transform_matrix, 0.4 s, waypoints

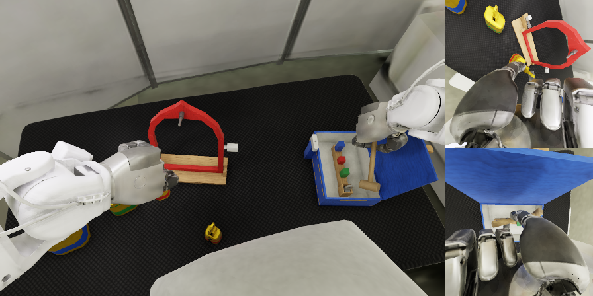R 422 -418 139, -6 -49 -87, -77 -53 35, 7, tips -39 -89 194, -37 -102 195, -20 -77 99, -1 -80 93, 17 -86 82. L 418 131 266, 56 0 -83, 11 -99 7, 15, tips -42 85 194, -42 109 194, -21 76 101, -1 78 95, 16 83 83. Camera 176 45 780, 46 -11 -88, -23 -97 0
right matrix: 0.630 -0.774 -0.064 0.422 -0.695 -0.526 -0.490 -0.418 0.346 0.353 -0.869 0.139; gripper: 0.007; thumb: -0.039 -0.089 0.194; index: -0.037 -0.102 0.195; middle: -0.020 -0.077 0.099; ring: -0.001 -0.080 0.093; little: 0.017 -0.086 0.082
left matrix: 0.819 0.109 0.563 0.418 0.130 -0.991 0.002 0.131 0.558 0.072 -0.826 0.266; gripper: 0.015; thumb: -0.042 0.085 0.194; index: -0.042 0.109 0.194; middle: -0.021 0.076 0.101; ring: -0.001 0.078 0.095; little: 0.016 0.083 0.083

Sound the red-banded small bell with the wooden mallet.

right matrix: 0.627 -0.775 -0.077 0.422 -0.691 -0.509 -0.513 -0.419 0.359 0.375 -0.855 0.091; gripper: 0.000; thumb: -0.039 -0.088 0.194
left matrix: 0.819 0.109 0.564 0.418 0.130 -0.992 0.003 0.131 0.559 0.071 -0.826 0.266; gripper: 0.000
